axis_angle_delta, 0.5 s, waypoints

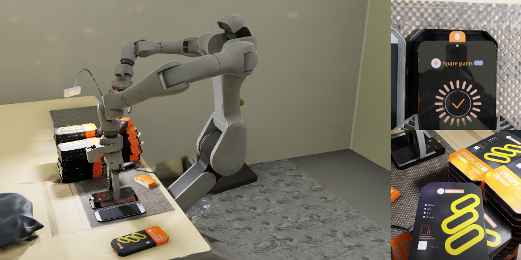R 142 -365 231, 35 60 -72, 86 -50 0, 111. L 252 75 35, 1 0 -100, 8 -100 0, 71. Base. Camera 506 1706 887, -32 -88 -34, -94 34 0

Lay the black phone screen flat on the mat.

right position: 0.0 0.0 0.0; gripper: 11.2
left position: -0.5 -9.8 0.0; rotation: -0.16 -0.23 -0.96 1.7; gripper: 6.7
base: 0.0 0.0 0.0
